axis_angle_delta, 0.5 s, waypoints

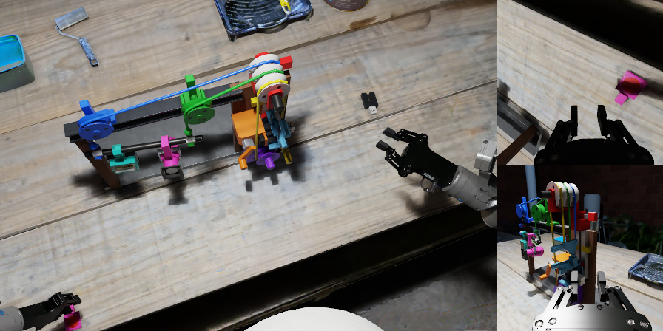R 396 -333 287, 73 66 17, 67 -74 0, 23. L 330 349 92, 17 -45 -88, -29 83 -48, 24. Camera 119 34 1067, 37 -12 -92, -31 -95 0

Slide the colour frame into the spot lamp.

right position: 0.0 0.0 0.0; gripper: 2.4
left position: 0.3 1.5 -1.1; rotation: 0.81 -0.11 -0.57 20.6; gripper: 2.3
